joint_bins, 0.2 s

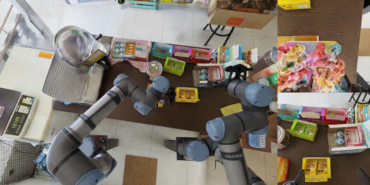R joints -73 -53 -113 -78 82 16, 366 -403 415, 47 0 -88, -2 -100 -1, 87. L joints -129 -94 -101 -76 90 55, 307 -83 224, -1 1 -100, -100 8 1, 49. Camera 74 0 1195, 28 2 -96, 2 -100 -2

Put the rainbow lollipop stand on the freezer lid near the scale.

128 128 128 128 128 128 254 128 129 133 122 128 128 27
